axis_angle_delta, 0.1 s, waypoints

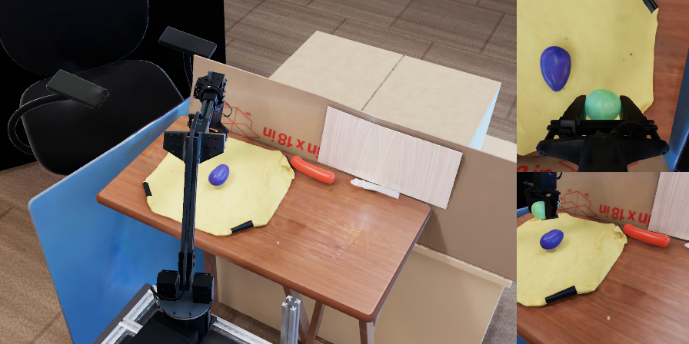R 359 195 61, -18 11 -98, -6 99 12, 40. Camera -566 -474 987, 65 37 -67, 50 -87 0

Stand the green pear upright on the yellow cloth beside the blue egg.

position: -0.7 -1.9 2.3; rotation: 0.33 -0.94 -0.05 14.4; gripper: 3.3
